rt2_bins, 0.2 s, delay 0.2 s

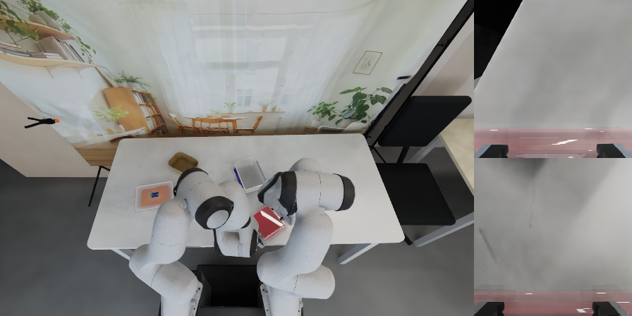R 347 -233 22, -16 21 -97, -82 -58 1, 59. L 254 -102 23, 16 -20 -97, 81 59 1, 58. Camera -148 -40 1255, 57 2 -82, 2 -100 -1

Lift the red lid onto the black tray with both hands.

0 132 122 150 128 128 123 63 134 124 149 128 128 124 63
